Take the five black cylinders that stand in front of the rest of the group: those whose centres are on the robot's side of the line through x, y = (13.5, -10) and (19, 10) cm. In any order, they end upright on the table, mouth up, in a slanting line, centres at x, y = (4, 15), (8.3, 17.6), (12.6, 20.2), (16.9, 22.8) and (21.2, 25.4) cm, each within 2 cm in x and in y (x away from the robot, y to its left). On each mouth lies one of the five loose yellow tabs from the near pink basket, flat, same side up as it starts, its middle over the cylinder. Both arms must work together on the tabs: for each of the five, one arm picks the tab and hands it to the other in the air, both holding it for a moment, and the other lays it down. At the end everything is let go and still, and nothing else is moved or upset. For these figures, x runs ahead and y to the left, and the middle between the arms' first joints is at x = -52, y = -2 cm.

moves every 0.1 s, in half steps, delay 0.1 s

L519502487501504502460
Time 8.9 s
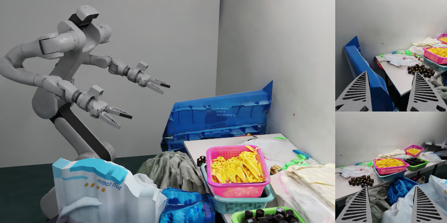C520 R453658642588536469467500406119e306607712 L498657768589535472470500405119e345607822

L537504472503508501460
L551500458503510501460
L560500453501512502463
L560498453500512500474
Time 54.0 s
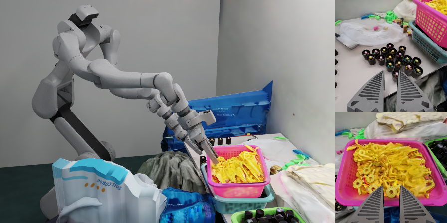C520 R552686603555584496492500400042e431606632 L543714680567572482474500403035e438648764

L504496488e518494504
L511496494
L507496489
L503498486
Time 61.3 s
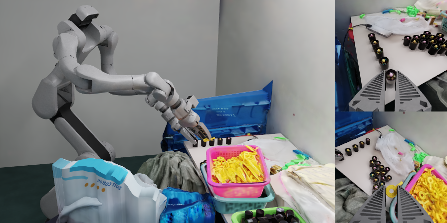C520 R547683655560576524569466436030e414610620 L539721726568571482475500403026e424653801

R500498542494480496490 L497502503
R504494545494480494490
R498500560489470493490
R500496547494478496490
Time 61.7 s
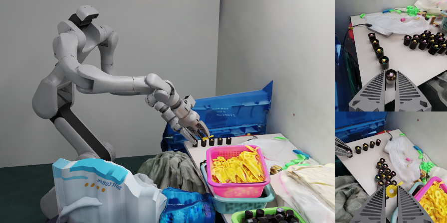C520 R545686666557577530579460453030e415611621 L539721726568571482475500403026e424653801

R503494544494478494490e508508510
R499502556488470491490e511510513
R496504548496480495490
R495506546495480498490
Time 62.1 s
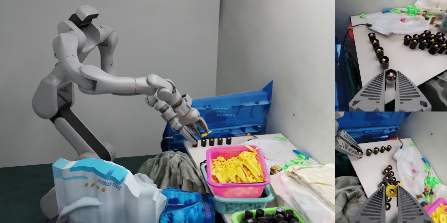C520 R545685675555575535583455468030e417612623 L539721726568571482474500403026e424653801

R496510559490472495490
R501500544494480496490
R503496544494478494490
R499502558488470491490
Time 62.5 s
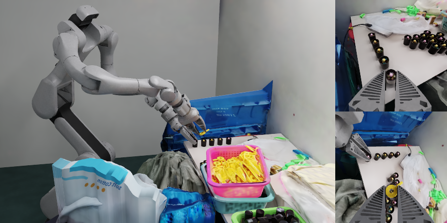C520 R543688684551577540586451485030e419612625 L539721726568571482474500403026e424653801

R499498545494480496490
R502496542494480496490
R502500546492476494490
R500498547494478494490
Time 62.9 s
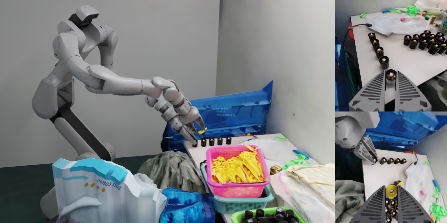C520 R542690695546577544585448503030e423612628 L539721726568571482474500403026e424653801

R502496535494482494490
R502498529494486496490
R503496527495488498490e513506519
R503496520495490498490e510506516
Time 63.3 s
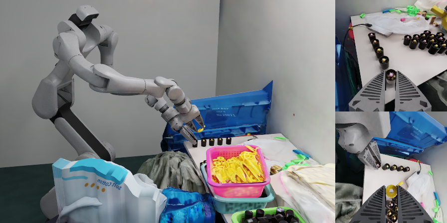C520 R542690701543578545583446514030e426612631 L539721726568571482474500403026e424653801

R500500519499492498490
R500502511
R499502509497496499490
R500502511497494499490
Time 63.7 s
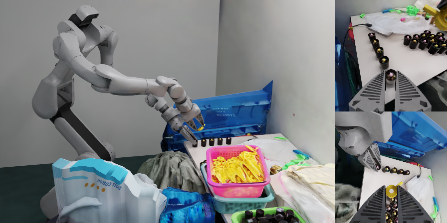C520 R542691704542578546582445518030e427613633 L539721726568571482474500403026e424653801

R500500513497494499490
R501498510497494499490
R502496506
R504494501
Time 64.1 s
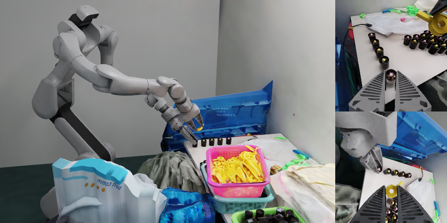C520 R541691707540578547581445522030e428613634 L539721726568571482474500403026e424653801

R504496499
R503496497
R503498497
hold
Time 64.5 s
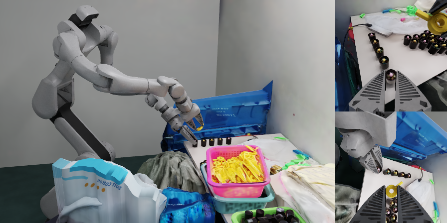C520 R542691707541578547580445522030e428613634 L539721726568571482474500403026e424653801

hold
hold
hold
L500500500500500500514
L500500500500500500509
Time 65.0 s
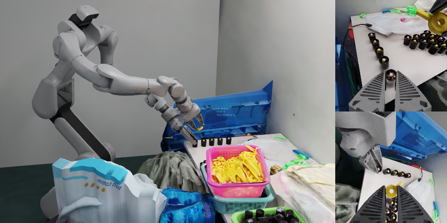C520 R542691706541578547580445522030e428613634 L539721726568571482474500403029e424653801

L500500500500500500505
hold
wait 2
L494478500
L488454502
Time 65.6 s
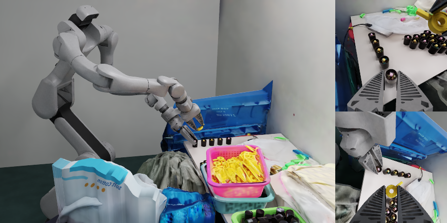C520 R542691706541578547580445522030e428613634 L539720726568571483475501403034e423653802

L483442500499508498500
L482438498501514497500
L491454499507522495500
L498470494508528493500
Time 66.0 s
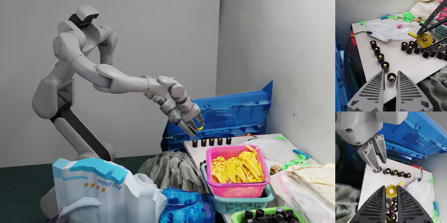C520 R542691706541578547580445522030e428613634 L536708727568570478466502406034e424652807

L507478495510532492500
L508480493512536492500
L511478496513538489500
L514478497513538489500
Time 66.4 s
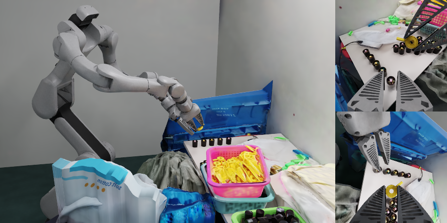C520 R542691706541578547580445522030e428613634 L536705725564569466444511418034e432644819

L518474498510536488500
L520472497510536488500
L518474498510536488500
L521474499512536487500
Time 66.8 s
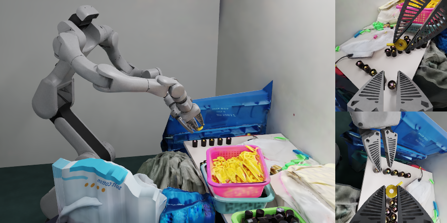C520 R542691706541578547580445522030e428613634 L538701723558567454426520436034e442632830

L519476500512536487500
L521472499510536488500
L521474499510536488500
L521474499510536488500
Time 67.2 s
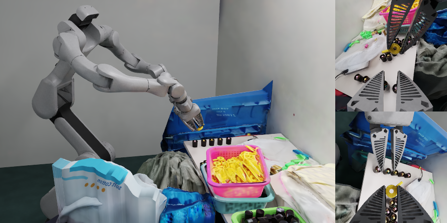C520 R542691706541578547580445522030e428613634 L539698722549567445413530460034e451619836

L520472497510536488500
L522470496510536488500
L521470494510536488500
L521470494509536488500
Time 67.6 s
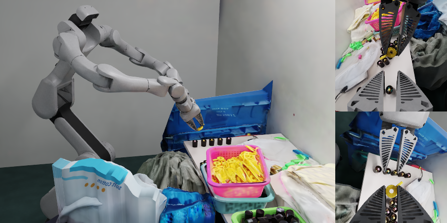C520 R542691706541578547580445522030e428613634 L541695721538569438409538487034e457610837

L521468493509536488500
L521470493509536488500
L518468491509536488500
L518468491509536488500
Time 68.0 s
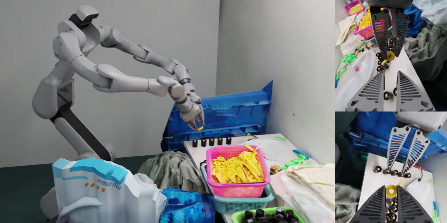C520 R542691706541578547580445522030e428613634 L543691721525572435411544514034e463605834

L517468488508536487500
L516470486508538487500
L514470486509538488500
L516468486509536488500
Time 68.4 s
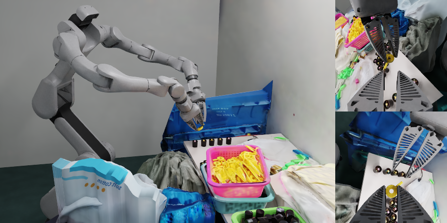C520 R542691706541578547580445522030e428613634 L545687720513575435422548540034e470603828

L515468484507534489500
L514472485507532491500
L512476487506524492500
L510478488502518495500
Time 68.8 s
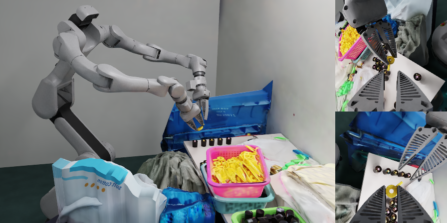C520 R542691706541578547580445522030e428613634 L547683718504578438436550558034e477601821

L504490494501510497500
L502494495
hold
hold
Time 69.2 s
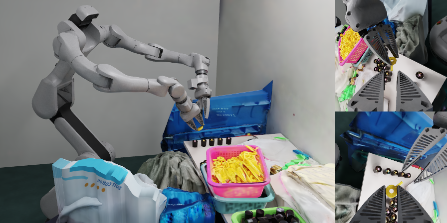C520 R542691706541578547580445522030e428613634 L548682718502578438438550561034e479600817

L498510488503500503480
L498518482506498506480
L501518480505498507493
L504510488
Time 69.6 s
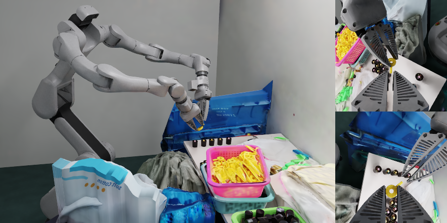C520 R542691706541578547580445522030e428613634 L547685715500580440436546562013e480600815

L503508490e511484490
L499510492503500501500e510480492
L511498494
R501496502 L509500490
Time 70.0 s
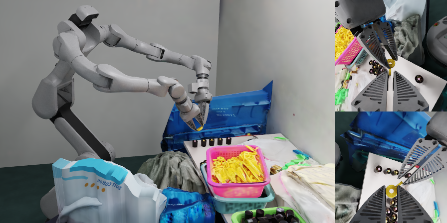C520 R541691706540579547581445522030e428613634 L547687714499581441436545563013e482599812

L503508490
L503510490
L504508494
L503502497e506488498
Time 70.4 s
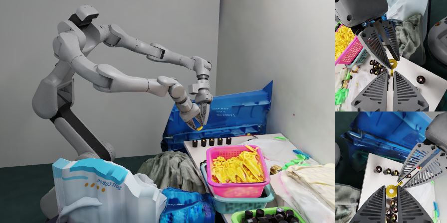C520 R541691707540579547580445523030e428613634 L547689712499581441436545562013e483599811

Le504486501
L508490499
L506494498
L502498499
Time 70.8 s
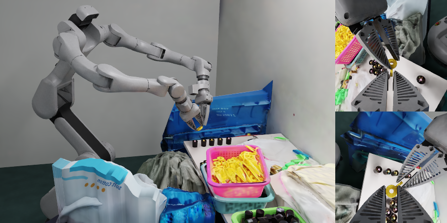C520 R541691707540579547580445523030e428613634 L547689712499581441436545563014e483598811

hold
hold
L502500499500498500486
L500500500500498500486
L500498500500500500495
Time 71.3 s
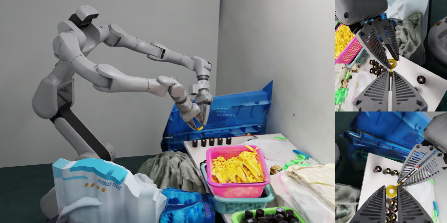C520 R542691706541578547580445522030e428613634 L547689712500581442436545562006e483597811

L499500498500500500495
L499500498500500500495
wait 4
R500502500500498500514
R500502500500498500507
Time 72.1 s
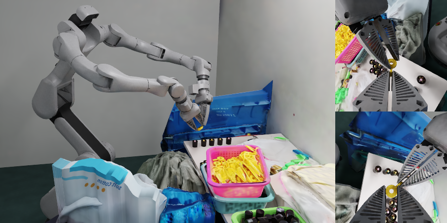C520 R542691706540578547580445523032e428613634 L547689712500581441435545562006e483597811

hold
hold
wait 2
R493482487500502500500
R486466473
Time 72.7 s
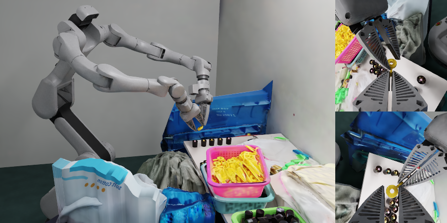C520 R541690706540578547580445523037e428612633 L547689712500581441435545562006e483598811

R496464453505514502500 L505502502499492503495
R507472442510524503500 L509506507497486503495
R516486433515530505500 L514514514494476508495
R519498427517534507500 L517520517495468510495
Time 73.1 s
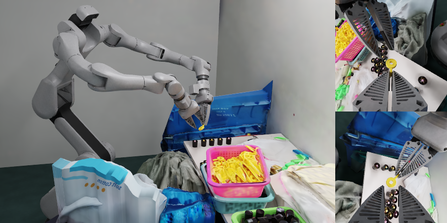C520 R542683696545576547583445509037e423611628 L550689713504579439429545554006e482598814

R520504425515536507500 L518524521495464510495
R519504427515538507500 L516524522493464511495
R519502429515538507500 L518526526493464511495
R517506428516536509500e480520499 L517526524496464512495
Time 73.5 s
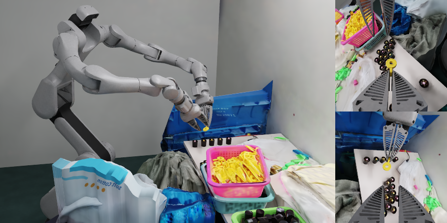C520 R547682682554573542584449480037e419613625 L555692715515577437415542531006e478601819

R519504427518536508500e484522502 L517528524496464512495
R513514429518536508500 L518524521493464511495
R514512427516536509500 L516526522493464511495
R517506428516536509500 L514528522496464512495
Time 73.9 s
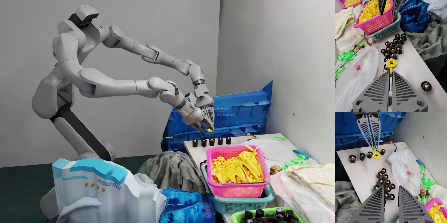C520 R552681668560571536578457454037e416615625 L559695719525575439407536506006e475604822

R519504427515536507500 L514528522496464512495
R517506428517536507500 L516524520493464511495
R517506430518536508500 L514526516493464511495
R517508430516536509500 L512528517494464513495
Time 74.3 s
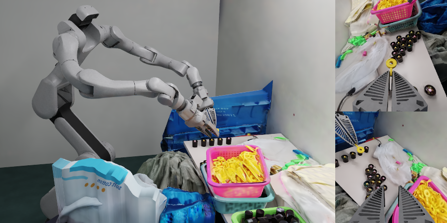C520 R557680652566570528564467431037e417616626 L565699723536574444407529479006e472607823

R518506432515536507500 L512526515494466513495
R518510432518536508500 L512526515493466511495
R516516433518536508500e523512528 L512526515493464511495
R519518434517536507500e526512531 L509530514494464513495
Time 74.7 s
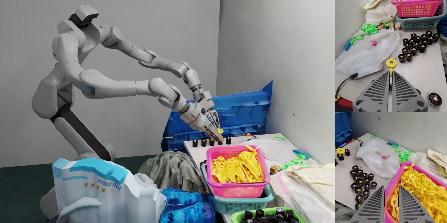C520 R562679637569569519545479413037e420617629 L570702727545574451414521453006e470612822

R506524468511520507500 L501522504496480508495
R506522468511518507500 L502522506496480508495
R516514450515528505500 L514520516495470510495
R514506463510520503500 L505520509496480508495
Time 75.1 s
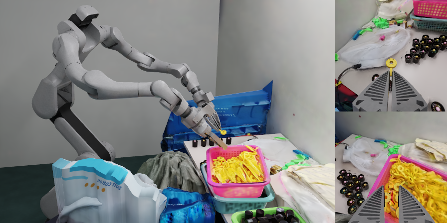C520 R564684627569571512529489405037e424617633 L573704729550575457424515437006e469617819

R510516480508514504500 L502522506494480508495
R510524475508516504500 L511520513494472508495
R510518480507512502500 L503520508496480508495
R507516495 L501520502494482508495
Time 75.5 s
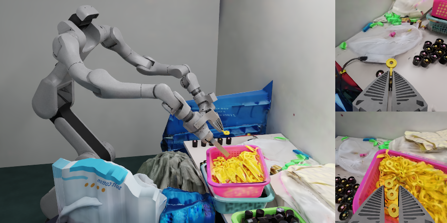C520 R566689622568573508520493402037e428617637 L575707730553576462433510426006e468622815

R506518500 L508518510494478508495
R503520501 L505520507496480508495
R501518502 L499516503498486507495
R498510501 L501514502498488505495
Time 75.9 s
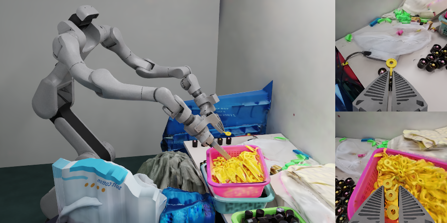C520 R567691622569572509519494402037e430617639 L577709732554578468444505417006e468625811

R498506501 L504512505498486505495
R498504501 L504512505496486506495
R497504499 L503512501496486506495
R498504501 L503508501497492503495
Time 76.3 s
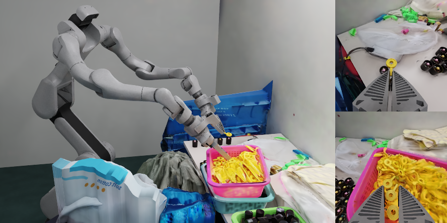C520 R567691622569572509519495402037e430617640 L579711734555578472453502412006e468628807

R498504501 L501508497497492503495
R498504501 L506506504497488503495
L502506499499492503495
L497504497
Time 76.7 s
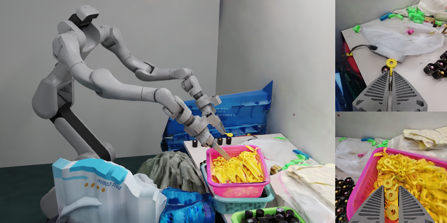C520 R567691622569572509519494402037e430617640 L580711734556579474458500409006e467629805

hold
hold
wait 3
R500504500 L501502504
R497510499 L503504508
